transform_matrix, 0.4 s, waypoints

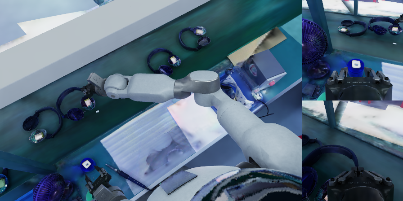R 681 139 58, 59 49 -64, 64 -77 0, 3. L 285 245 98, 72 27 -64, 34 -94 -1, 45. Camera 108 56 1008, 34 -19 -92, -49 -87 0
right matrix: 0.492 0.638 0.592 0.681 0.407 -0.770 0.492 0.139 0.769 -0.001 -0.639 0.058; gripper: 0.003
left matrix: 0.604 0.341 0.721 0.285 0.210 -0.940 0.269 0.245 0.769 -0.011 -0.639 0.098; gripper: 0.045

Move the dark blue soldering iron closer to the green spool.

right matrix: 0.486 0.641 0.595 0.682 0.402 -0.768 0.499 0.140 0.777 -0.003 -0.630 0.071; gripper: 0.000
left matrix: 0.599 0.344 0.723 0.283 0.219 -0.939 0.265 0.242 0.770 0.000 -0.638 0.106; gripper: 0.046
